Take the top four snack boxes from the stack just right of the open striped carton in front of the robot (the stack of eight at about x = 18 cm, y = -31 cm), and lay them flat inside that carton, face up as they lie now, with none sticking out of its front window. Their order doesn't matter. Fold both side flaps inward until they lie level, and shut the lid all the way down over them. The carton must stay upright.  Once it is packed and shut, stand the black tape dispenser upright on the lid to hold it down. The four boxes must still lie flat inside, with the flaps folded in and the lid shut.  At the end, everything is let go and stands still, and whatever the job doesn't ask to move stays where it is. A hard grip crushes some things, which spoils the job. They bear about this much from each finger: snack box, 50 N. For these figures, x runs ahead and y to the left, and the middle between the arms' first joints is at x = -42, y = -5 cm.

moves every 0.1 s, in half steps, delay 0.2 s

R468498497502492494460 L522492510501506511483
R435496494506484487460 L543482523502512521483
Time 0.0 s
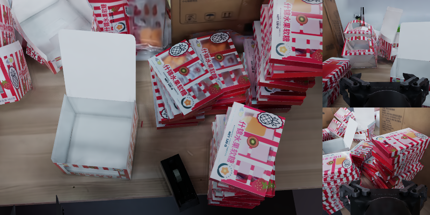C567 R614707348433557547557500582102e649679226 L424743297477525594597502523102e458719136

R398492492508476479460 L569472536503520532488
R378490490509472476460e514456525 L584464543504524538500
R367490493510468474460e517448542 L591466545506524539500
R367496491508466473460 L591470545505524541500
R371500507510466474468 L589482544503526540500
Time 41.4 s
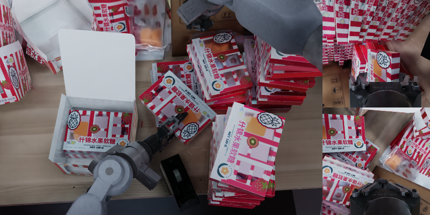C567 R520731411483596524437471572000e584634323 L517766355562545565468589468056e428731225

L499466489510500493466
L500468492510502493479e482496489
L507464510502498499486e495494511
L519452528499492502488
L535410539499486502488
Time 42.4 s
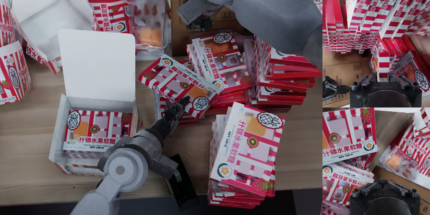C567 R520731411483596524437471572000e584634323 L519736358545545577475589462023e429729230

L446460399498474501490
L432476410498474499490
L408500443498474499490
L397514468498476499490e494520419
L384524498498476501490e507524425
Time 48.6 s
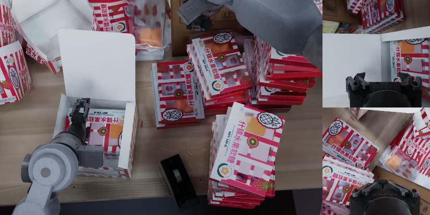C567 R520731411483596524437471572000e584634323 L446745354507571570493571430084e415724222

L366504512e455466483
L413536506e476484483
L460564501
L517556492
L540528491
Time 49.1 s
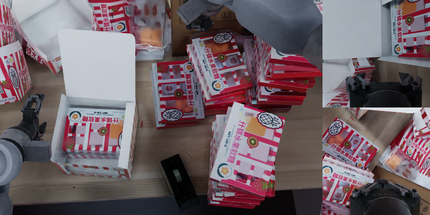C567 R520731411483596524437471572000e584634323 L422750357506570571493571430084e407720217

R486496498496508505500 L549510495
R472492496491518510500 L545516494
R458488494487528515500 L533528493
R450486494486534521500 L526534495
R448486493484536520500 L505490489
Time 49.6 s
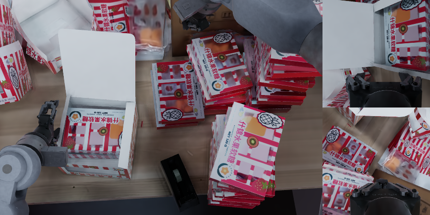C567 R515730410479596520448472581000e582635324 L431756356506570571493571430084e410722215

R448486493482536520500 L488444484499502498500
R444484492484536520500 L460436451509514498500
R448486493484536520500 L443452417517526499500
R425488493486532519500 L432484389515528498500
R405490496487528517500 L439482393516528496500
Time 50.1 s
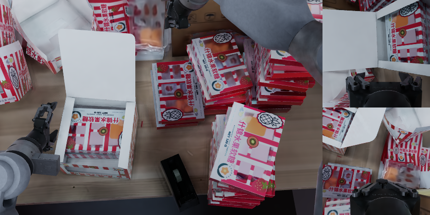C567 R501726407467593514484479596000e577639325 L427748346515566573488575435084e405718205

R393494495493514510500 L438486397514526496500
R398500502 L442488403514526496500
R416502501 L451494424511518499500
R437500501 L458502442506512500500
R474500505 L480502469502506499500e484460475
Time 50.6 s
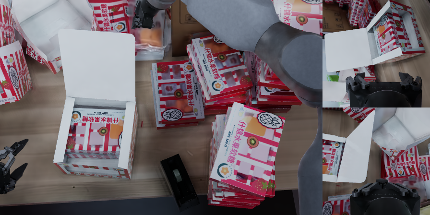C567 R477725406461591514497484599000e565642327 L413743322536554576477584451084e394704175

R491500502 L486506490e488474492
L499504498
hold
hold
hold
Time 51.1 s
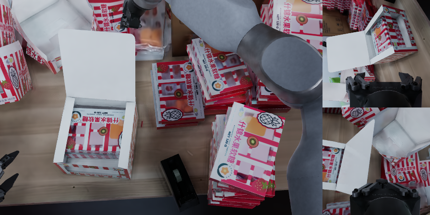C567 R473725406461591514497484599000e561643327 L411743318539553575476585453084e392698170

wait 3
R497496468
R494492434
R486476396
R482466374
R481468363e547418474
R483478362e521388462
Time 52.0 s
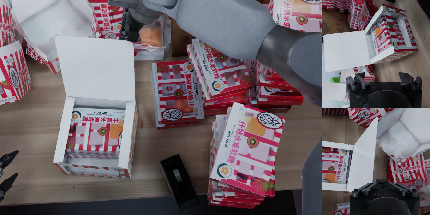C567 R473722390462591515500484599000e570636325 L411743318538553575476585453084e392698170

R499500371504496495500
R500516369502496494500
R501536365e506456479
R503546374
R500568382
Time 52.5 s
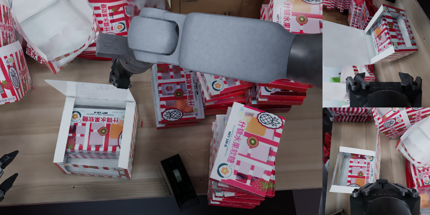C567 R469722357461591515500484599000e576621320 L411743318538553575476585453084e392698170

R498582389e476504504
R498604406e456508508
R500614425
R503618447
R501618459e441542517
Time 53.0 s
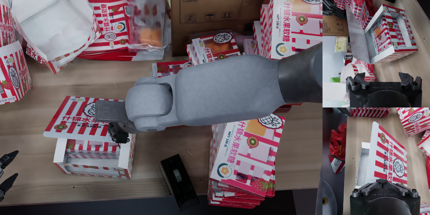C567 R468743334461591515499483599000e571622320 L411743318538553575476585453084e392698170

R503590482e448524508
R507564496
R503534505
R502520501
R499506502
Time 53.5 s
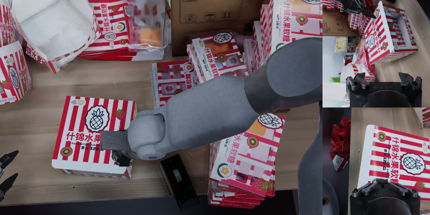C567 R468763329462592513498485599000e561630324 L411743318538553575476585453084e392698170

Re490492497
Re490492497
hold
hold
hold
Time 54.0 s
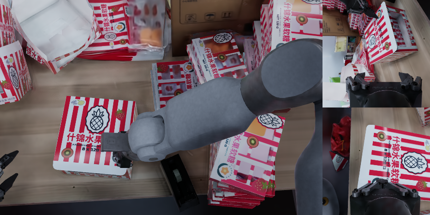C567 R468764329462592514498484599000e561629323 L411743318538553575476585453084e392698170

R501466502500496500540
R502436501500494500540
R516448501502476499540
R531478492501456496540
R545500496500452492540e508466486
R541500501502454492535e503474488
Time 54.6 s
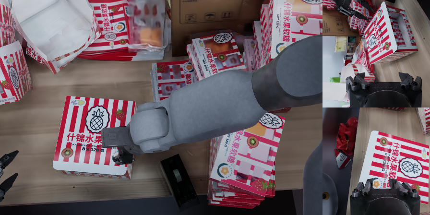C567 R471755327462592506478485596052e564623321 L411743318538553575476585453084e392698170

R541502501502454494520
R542502499500454494508
R543504502502454492500
R537502500502452494500
R538504496500452494500e506504502
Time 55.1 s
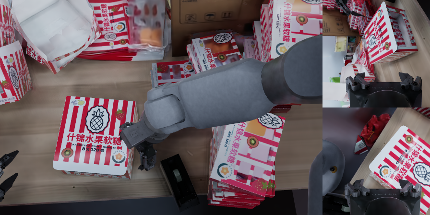C567 R482756326468594491438487577088e565618319 L411743318538553575476585453084e392698170

R539504501502454492500e509508505
R537504496500454494500
R535502493499452496500
R539504494500452494500
R541506495500452492500
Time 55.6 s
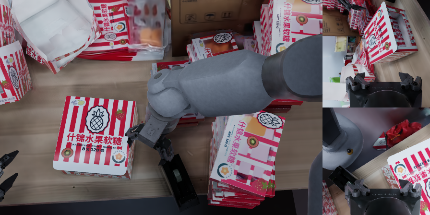C567 R492756324481596479409491541088e565618319 L411743318538553575476585453084e392698170

R538506496502452494500e504514507
R539508494500452494500e509520511
R534518489497454495500
R534530491500452494500
R534540489500454494500
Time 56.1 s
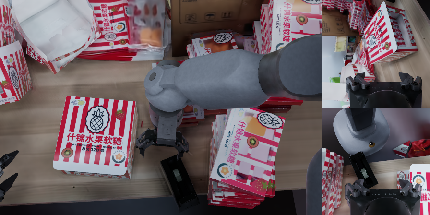C567 R503758323498597475400497497088e564621320 L411743318538553575476585453084e392698170

R534544489500456494500e503548520
R529538492499466496500e513548520
R514528487496476499500
R506514493498488499500
R499504496
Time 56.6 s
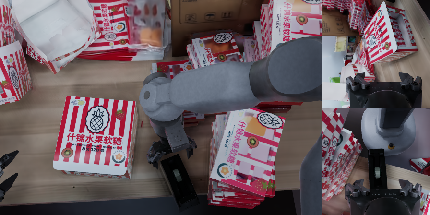C567 R511767322511597477407502462088e562628323 L411743318538553575476585453084e392698170

hold
hold
R505526495500496500500
R512550493500494500500
R515568484
R514572481e506562516
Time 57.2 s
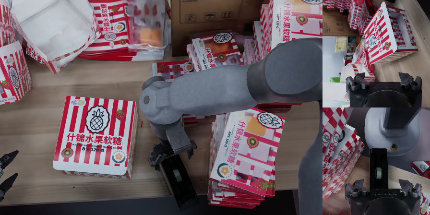C567 R512772321512597477409502459088e562633324 L411743318538553575476585453084e392698170

R512574479e506568514
R507574477
R505562481
R507552483
R504530493
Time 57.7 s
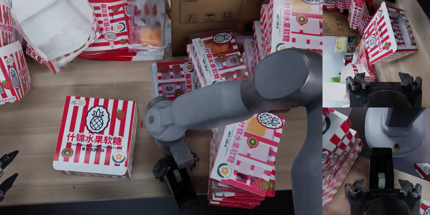C567 R514790317512597477409502459088e562645327 L411743318538553575476585453084e392698170

R503512497
hold
hold
hold
R501500498500500500460
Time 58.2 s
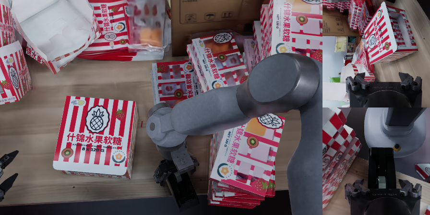C567 R514793316512596477409502459088e561649328 L411743318538553575476585453084e392698170

R500500500500500500460
R501500498500500500460
R499500498500500500467
R499500498500500500467
R499500498500500500467
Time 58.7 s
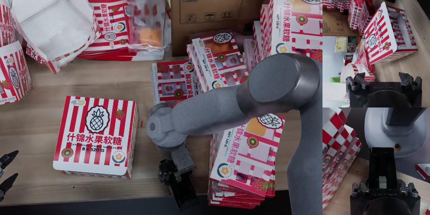C567 R515793316513596477409502459064e561648327 L411743318538553575476585453084e392698170

R494470498
R490440499
R483402508
R478380512499502502490
R473372515501504502490e538426484
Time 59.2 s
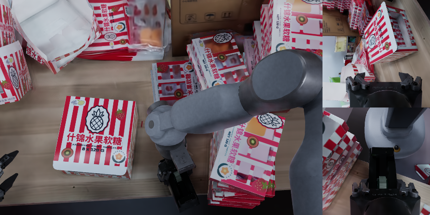C567 R514784315513596476409502459064e562641326 L411743318538553575476585453084e392698170

R474374518501504502490e539434480
R465378515501506502490
R458380523502510501490
R426422541501518502490
R400462561503526503490e456520508
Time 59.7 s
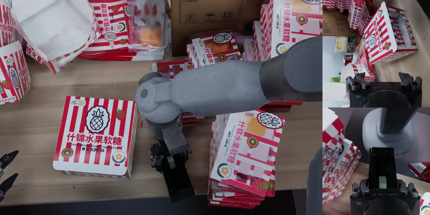C567 R507753318512596474406502466064e565628323 L411743318538553575476585453084e392698170

R390488566504532501490e445552518
R385498561501534502490
R383500560501532502490
R384498563502532501490
R386498565502534501490e423572501
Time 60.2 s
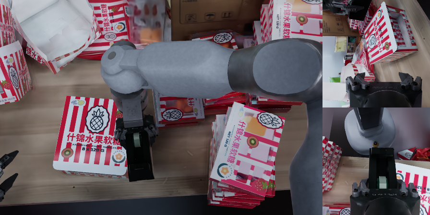C567 R481749332504596473400502492064e552633323 L411743318538553575476585453084e392698170

R385498567501534502490e423580495
R400514553499528504490
R419524543501522502490
R458536523502514501490
R483540510499506502490
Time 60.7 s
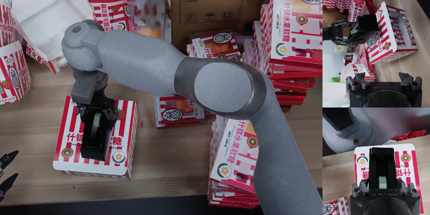C567 R456753345498596474402503517064e534649322 L411743318538553575476585453084e392698170

R497528503
R494512498
R496498501
hold
hold
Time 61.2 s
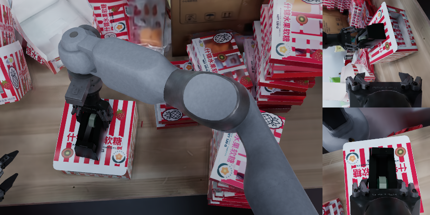C567 R455759346497596474402502520064e530658321 L411743318538553575476585453084e392698170

hold
R498498499499500502521
R498498499499500502521
R501498502500500500518
R501500502500500500505
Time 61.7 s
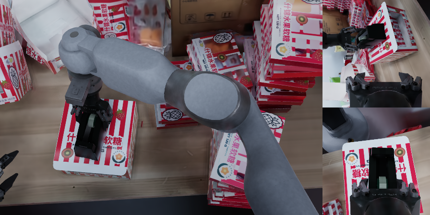C567 R454759346496596473402501520079e531658321 L411743318538553575476585453084e392698170

hold
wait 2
R500472500
R500446500
R499418504
R499408502
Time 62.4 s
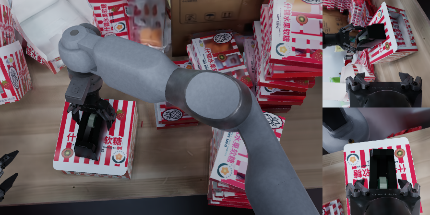C567 R454754346496596473402502520084e532656321 L411743318538553575476585453084e392698170

R498422501
R498442501
R502472501e499474496
R501490502e497484497
R505502504
